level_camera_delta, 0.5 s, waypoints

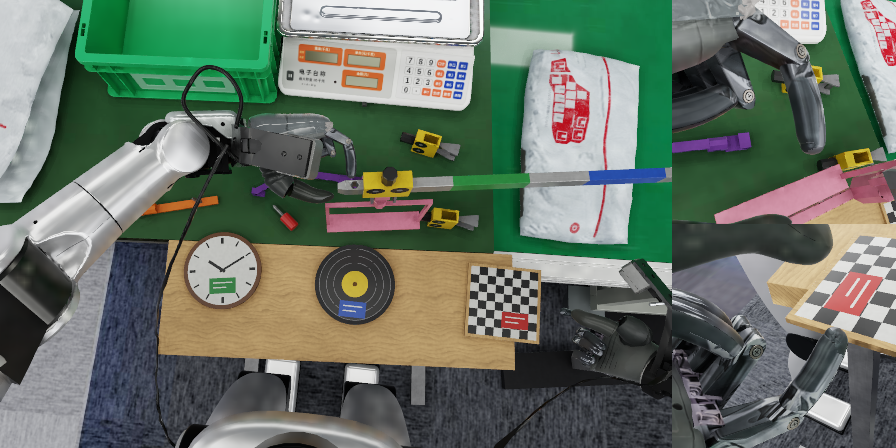R 366 850 35, -98 4 19, 5 100 6, 36, tips 69 133 110, 68 149 132, 26 100 80, 22 99 84, 8 124 87. L 5 680 196, 65 50 -58, -67 2 -74, 31, tips 41 -131 115, 23 -140 147, -11 -109 87, -17 -112 85, -26 -133 88. Camera 908, 0 98 20, 100 0 0

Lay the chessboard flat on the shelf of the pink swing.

R497510493493512506499 L500500500500500500503t500500499i500501500
